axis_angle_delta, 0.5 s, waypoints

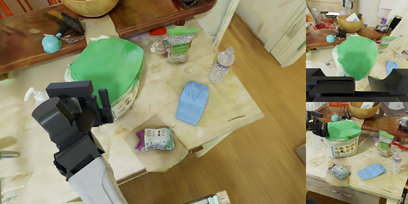R 429 99 236, 85 -23 -47, -22 -97 7, 73. Camera 150 1 769, 42 -12 -90, -26 -97 0

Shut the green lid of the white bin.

position: 1.1 0.5 3.7; rotation: 0.34 -0.94 -0.08 7.6; gripper: 7.3
